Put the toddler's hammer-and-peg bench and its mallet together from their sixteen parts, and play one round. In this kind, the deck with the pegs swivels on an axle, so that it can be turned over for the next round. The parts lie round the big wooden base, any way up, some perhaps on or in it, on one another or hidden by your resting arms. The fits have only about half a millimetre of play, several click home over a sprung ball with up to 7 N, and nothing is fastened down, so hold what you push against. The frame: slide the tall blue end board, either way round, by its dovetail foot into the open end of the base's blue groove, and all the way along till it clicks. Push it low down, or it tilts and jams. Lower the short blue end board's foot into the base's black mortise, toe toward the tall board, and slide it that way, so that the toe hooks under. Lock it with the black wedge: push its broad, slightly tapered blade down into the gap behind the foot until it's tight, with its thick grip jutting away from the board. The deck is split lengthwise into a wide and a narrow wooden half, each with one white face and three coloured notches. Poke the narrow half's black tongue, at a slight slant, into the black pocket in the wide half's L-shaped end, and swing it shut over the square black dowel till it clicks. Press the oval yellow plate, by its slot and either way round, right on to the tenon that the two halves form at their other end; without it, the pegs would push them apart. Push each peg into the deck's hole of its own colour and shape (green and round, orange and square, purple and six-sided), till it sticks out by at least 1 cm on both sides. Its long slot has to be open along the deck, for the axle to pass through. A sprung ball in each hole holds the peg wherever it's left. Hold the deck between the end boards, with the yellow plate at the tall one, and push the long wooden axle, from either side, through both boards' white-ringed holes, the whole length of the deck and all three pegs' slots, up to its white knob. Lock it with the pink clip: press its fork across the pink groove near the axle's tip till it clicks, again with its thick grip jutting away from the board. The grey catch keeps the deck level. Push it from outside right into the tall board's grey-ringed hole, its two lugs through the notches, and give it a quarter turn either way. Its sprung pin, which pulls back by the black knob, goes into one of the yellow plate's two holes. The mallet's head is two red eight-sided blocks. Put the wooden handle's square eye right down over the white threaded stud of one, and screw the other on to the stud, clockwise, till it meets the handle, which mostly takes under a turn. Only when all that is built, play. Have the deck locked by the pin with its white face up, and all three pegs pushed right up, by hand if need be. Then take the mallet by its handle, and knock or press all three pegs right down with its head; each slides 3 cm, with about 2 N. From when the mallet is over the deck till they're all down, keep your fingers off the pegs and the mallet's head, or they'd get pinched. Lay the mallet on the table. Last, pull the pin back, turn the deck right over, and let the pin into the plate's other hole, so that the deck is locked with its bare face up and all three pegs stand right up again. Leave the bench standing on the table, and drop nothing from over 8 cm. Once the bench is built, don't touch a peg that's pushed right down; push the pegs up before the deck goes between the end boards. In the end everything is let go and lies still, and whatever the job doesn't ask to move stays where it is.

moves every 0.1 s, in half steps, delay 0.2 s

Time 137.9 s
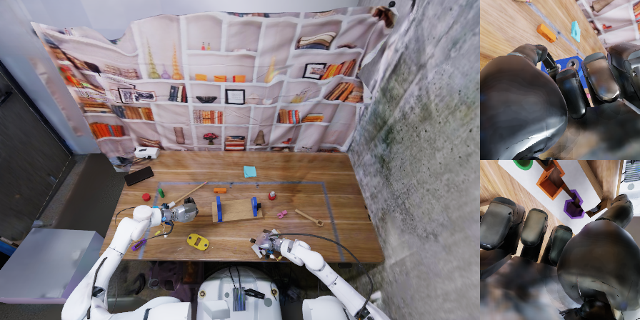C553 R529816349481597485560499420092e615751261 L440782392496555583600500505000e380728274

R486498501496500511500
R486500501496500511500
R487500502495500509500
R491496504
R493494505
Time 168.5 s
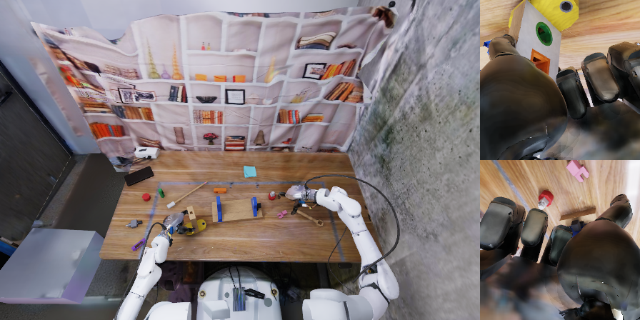C553 R564781393470594483551501414090e621736291 L439806380545587520456503590065e400755245

L507498516501482498490
L507502513503486499490
L505506512502488501490
L506506510500492500490
L507500508
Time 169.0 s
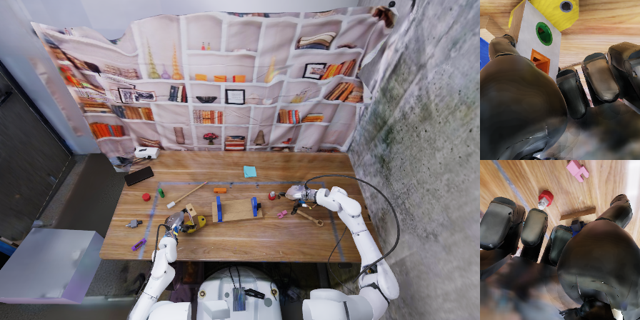C553 R564781393470594483551501414090e621736291 L439807383542587526444503583065e405760245

L504498505
hold
hold
hold
hold
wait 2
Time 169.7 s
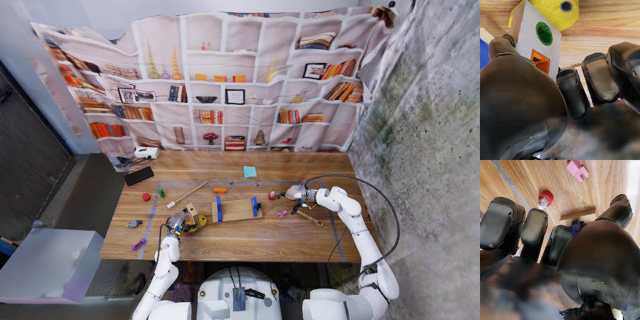C553 R564781393470594483551501414090e621736291 L440807383543587526443503582065e406761246

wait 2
L500502500
L500506500502498501490
L500510500
L501512498
L501508498
L503504499
hold
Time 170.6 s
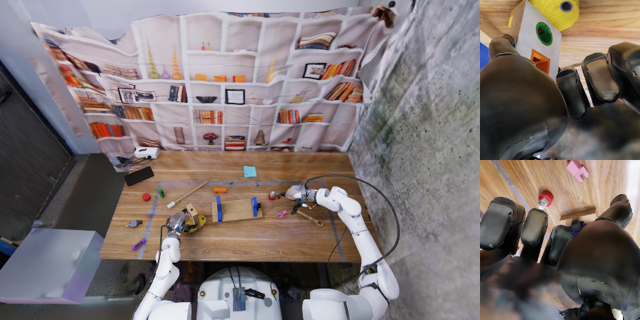C553 R564781393470594483551501414090e621736291 L440809384542587528442502582065e407761246

hold
L503500499501500498529
L501500498501502498529
L501500498500502500524
L497504496
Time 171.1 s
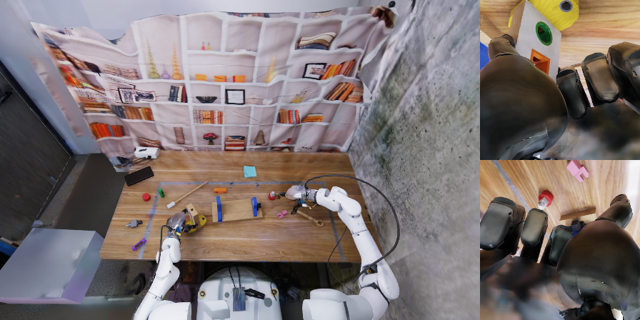C553 R564781393470594483551501414090e621736291 L441808384543586528443501582086e407761246

L497504496
L502502497
hold
hold
hold
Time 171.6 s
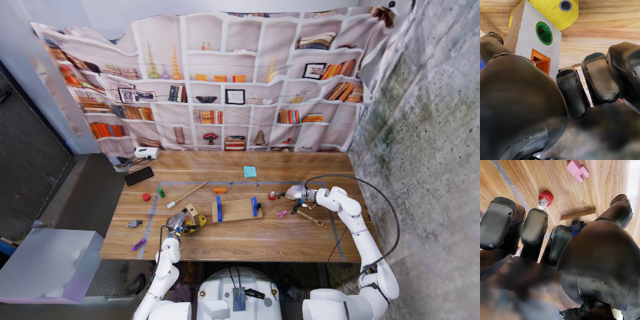C553 R564781393470594483551501414090e621736291 L440809384542586528443502582090e408761245

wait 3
L498498499510498487500
L496498500516498475500
L485506494518498471500
L481506494520498472500
L481506494520496472500
L482508495520496472500
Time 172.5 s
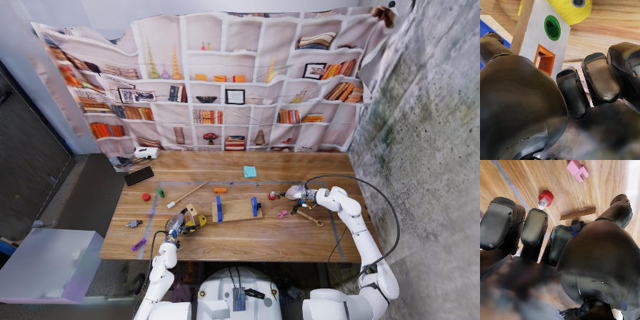C553 R564781393470594483551501414090e621736291 L441807384558572538444501583090e410762240

L486510497520498472500
L488514498518498471500
L489514499519498470500
L493514501521498471500
L495516502521498471500
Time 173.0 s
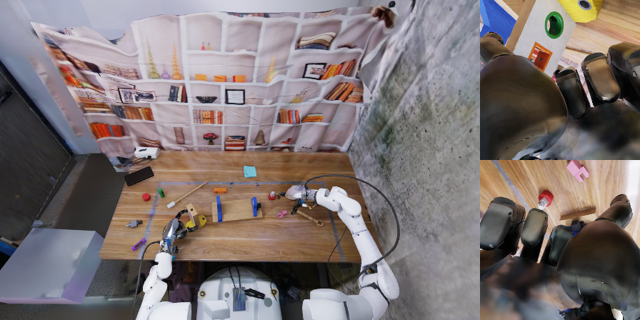C553 R564781393470594483551501414090e621736291 L439807383573546550443501582090e415764241

L496514503521498471500
L498512503511500484500
L500510504
L500500504
hold
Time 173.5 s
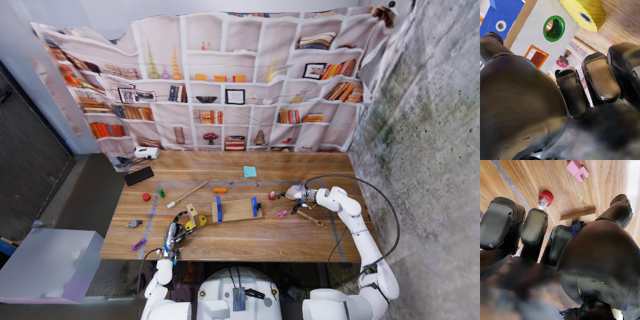C553 R564781393470594483551501414090e621736291 L438809383579525555443500582090e419768248

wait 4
L505504503
L510504508498502499500
L513504510
L510502508500502500500
L510504506
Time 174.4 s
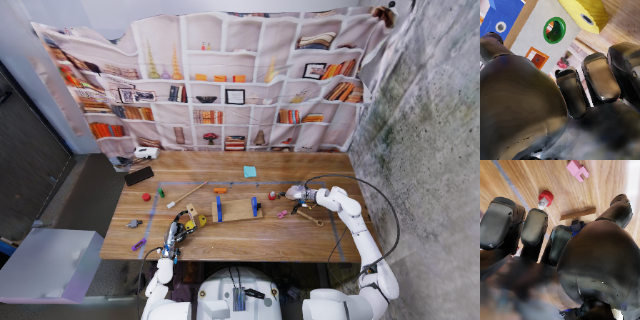C553 R564781393470594483551501414090e621736291 L439809384580525554444501583090e419769250

L511504509
L510502506
L505500503500500500460
L500500500500500500460
L502500501500502500460
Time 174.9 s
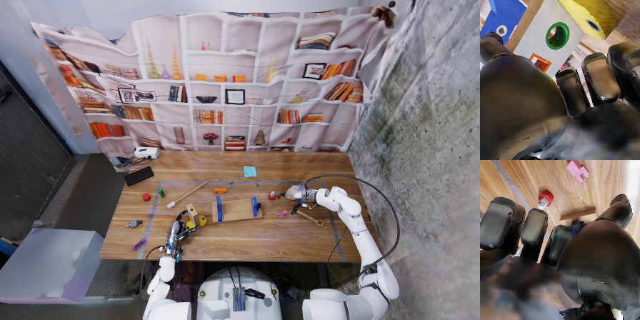C553 R564781393470594483551501414090e621736291 L441810385580525554444500583068e420769251

L500500500500500500460
L500500500500500500460
L500500500500500500460
hold
hold
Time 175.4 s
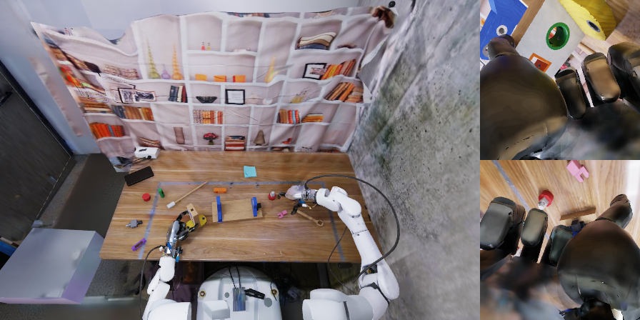C553 R564781393470594483551501414090e621736291 L441810385581525553445500583067e419769250

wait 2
L500476500
L500452500
L500440504497504514490
L498442512493506528490
L498446515492508535490
L500448516493508533490
L502456517491508532490
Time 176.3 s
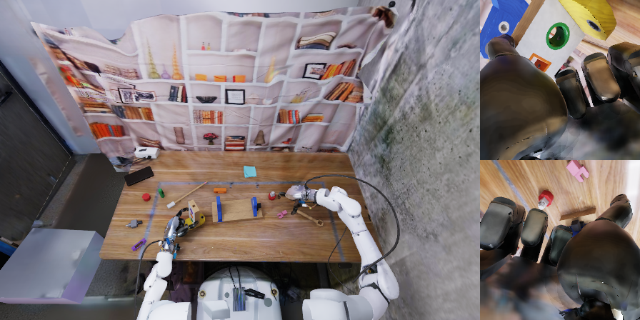C553 R564781393470594483551501414090e621736291 L441801387576544547448498586067e413765245

L502460517490508534490
L502462517492508535490
L504464518492508535490
L504468521490510534490
L506470522491510532490
